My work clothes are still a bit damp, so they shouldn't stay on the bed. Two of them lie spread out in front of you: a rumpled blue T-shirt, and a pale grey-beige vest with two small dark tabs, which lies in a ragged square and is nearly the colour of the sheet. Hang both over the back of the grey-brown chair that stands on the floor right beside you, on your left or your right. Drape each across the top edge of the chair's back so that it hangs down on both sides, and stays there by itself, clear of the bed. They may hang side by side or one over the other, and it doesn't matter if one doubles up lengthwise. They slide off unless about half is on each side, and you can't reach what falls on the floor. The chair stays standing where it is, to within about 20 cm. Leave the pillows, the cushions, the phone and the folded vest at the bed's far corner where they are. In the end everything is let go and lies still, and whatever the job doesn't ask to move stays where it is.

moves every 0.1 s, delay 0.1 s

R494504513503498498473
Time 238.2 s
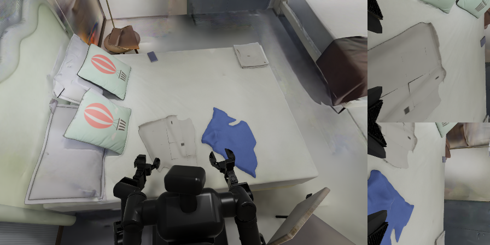C560 R550794372479526594597498522081e577773229 L437798359506560580600499493083e424785239

R488507527506496497473
R484509533508495497476e526517535
R489506521505497498486e528508526
R490509520505496496500
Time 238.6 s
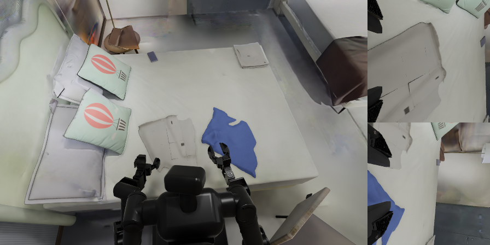C560 R545797381476519595596493526056e581778237 L437798359506560580600499493083e424785239

R487508528507495495500
R486511533507495494500
R490507522505497496500e511508527
R491507522505496496500e512506528
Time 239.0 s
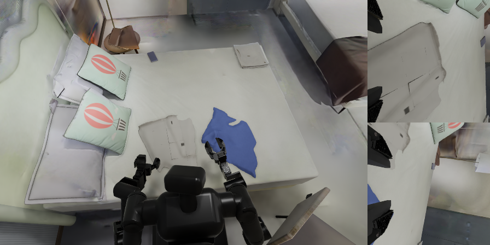C560 R541799391471511595594484530056e584782249 L437798359506560580600499493083e424785239

R489508529507495493500
R488510534508495492500
R492507521505496496500
R495507521505496495500
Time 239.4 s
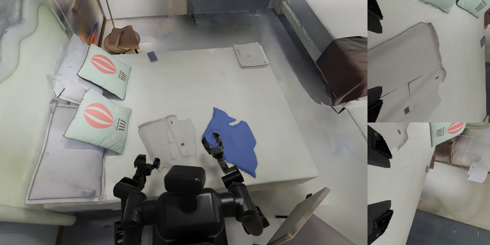C560 R536802402466505594590473534056e586785261 L437798359506560580600499493083e424785239

R493508529508494491500
R494508527507495491500
R497509527506494490500
R498508529508492487500
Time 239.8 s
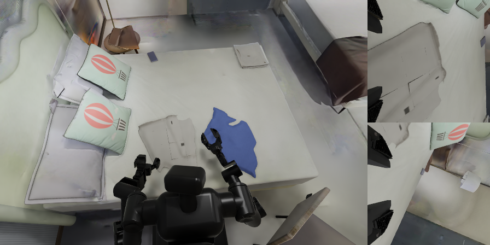C560 R533805412458499591583458538056e586786274 L437798359506560580600499493083e424785239

R505506528509492485500
R508506522507491485500
R513504515506491485500
R517501511506491484500
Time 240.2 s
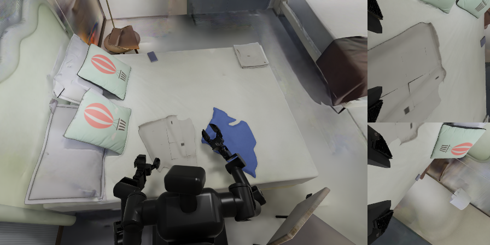C560 R535806421446498584566437541056e590783288 L437798359506560580600499493083e424785239

R521500505504490484500
R524498501504490484500
R526497496504490484500
R527498493503490484500
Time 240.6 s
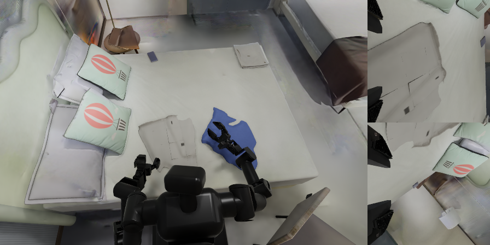C560 R544805421434506575543421544056e599776296 L437798359506560580600499493083e424785239

R530497490502490484500
R531497488502490484500
R532498485501490484500
R532499483501491484500
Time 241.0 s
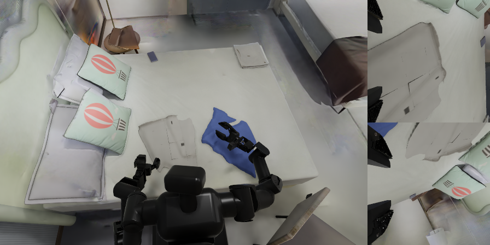C560 R556804416426520565517413546056e607767299 L437798359506560580600499493083e424785239

R520499490501495490500
R519500489500494491500
R524501482500491488500
R524499489500495490500
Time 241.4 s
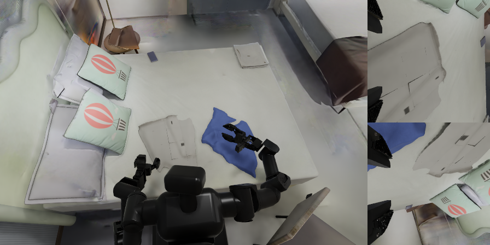C560 R566805410424532557497411545056e613760301 L437798359506560580600499493083e424785239

R521501487499495490500
R523504480499492488500
R524502485500495490500
R522503485499495490500
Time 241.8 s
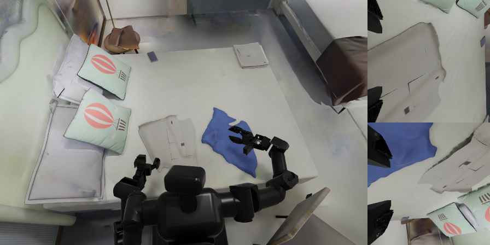C560 R576805404426543551480413544056e617753301 L437798359506560580600499493083e424785239

R523507478498493488500
R523505482498495490500
R521507481498495490500
R522510477497494488500
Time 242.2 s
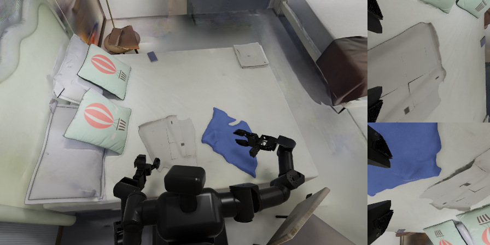C560 R586809395430558543460419544056e621747301 L437798359506560580600499493083e424785239

R521508479497494490500
R519511478496494490500
R521512477496494489500
R521512476496494490500
